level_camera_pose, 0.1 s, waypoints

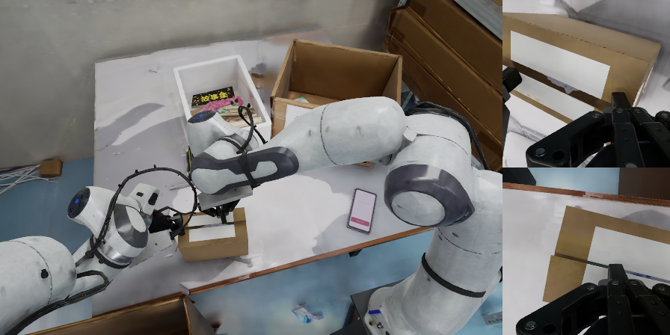R -82 865 386, 10 94 -33, -94 -2 -35, 0. L -209 879 353, 43 89 17, -84 46 -29, 0. Camera 1032, 0 84 55, 100 0 0
R479716347510594467406498465000 L448720338543589517416546471000

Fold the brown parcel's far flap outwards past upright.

R481718342513593466406500466000 L447724338541590515415544470000
